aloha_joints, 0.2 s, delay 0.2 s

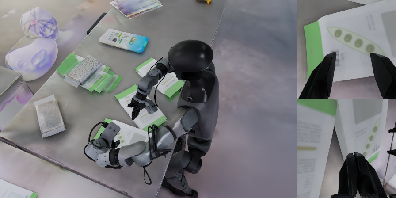R joints -73 -25 59 -9 -29 -3 63, 228 106 80, 8 59 -80, 14 79 59, 0. L joints -71 83 -84 37 -52 -40 -80, 259 232 73, 1 -67 -75, -98 15 -15, 46. Camera -53 554 950, 25 -53 -81, -91 -42 0
[-1.231, 1.441, -1.463, 0.647, -0.912, -0.704, -1.388, 0.57, -1.282, -0.428, 1.027, -0.153, -0.506, -0.056, 1.106, 0.00]

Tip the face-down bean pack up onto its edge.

[-1.309, 1.390, -1.450, 0.622, -0.802, -0.730, -1.325, 0.56, -1.223, -0.518, 1.007, -0.277, -0.513, -0.015, 1.129, 0.00]
